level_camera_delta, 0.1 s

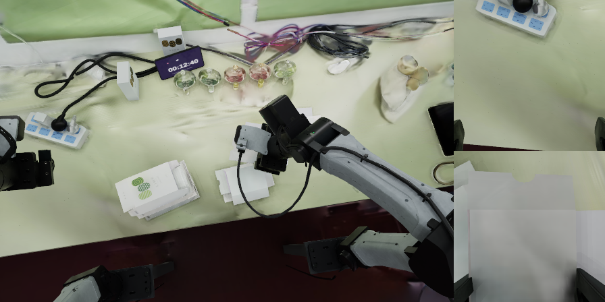R 85 698 229, -35 92 18, 19 -12 97, 68. L -414 557 153, -24 89 38, 97 21 14, 94. Camera 809, 0 95 32, 100 0 0

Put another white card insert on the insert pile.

R490508488502487502498 L500500500500500500501
